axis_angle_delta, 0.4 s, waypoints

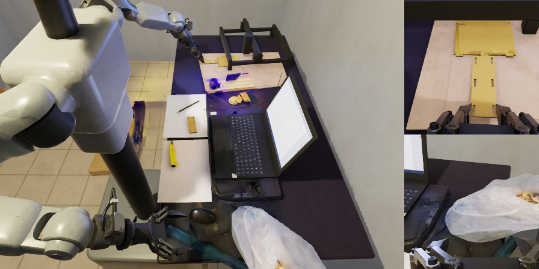R 301 -331 202, 80 22 -56, 27 -96 1, 89. L 308 750 31, 54 7 -84, 13 -99 1, 35. Camera 345 -538 901, -2 62 -78, 100 3 0

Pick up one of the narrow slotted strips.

left position: 8.3 1.4 -0.3; rotation: -0.04 1.00 0.06 4.5; gripper: 2.4
